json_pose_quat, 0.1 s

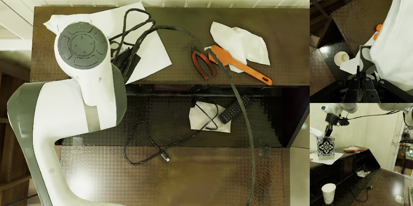R 731 221 424, 15 27 -95, 86 -51 -1, 4. Camera 564 26 1091, 9 0 -100, -2 -100 -1
{"arm": {"position": [0.731, 0.221, 0.424], "rotation": [0.080, -0.859, -0.487, -0.135], "gripper": 0.004}}

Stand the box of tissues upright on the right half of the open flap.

{"arm": {"rotation": [0.079, -0.859, -0.487, -0.135], "gripper": 0.000}}
